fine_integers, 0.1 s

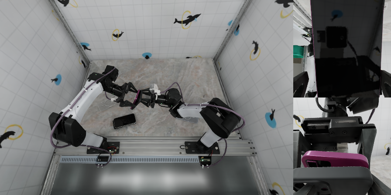R 245 66 233, 14 98 11, 99 -14 -4, 52. L 232 92 223, -11 -79 -61, 99 -13 0, 87. Camera -120 2 852, 49 3 -87, 0 -100 -4
24454,6603,23330,-12433,-10362,-13427,5184,23223,9182,22265,17973,15760,-8899,8713

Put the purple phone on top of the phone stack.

24474,6407,24005,-12200,-10360,-13630,1172,23324,10047,22934,17965,15871,-8789,8826
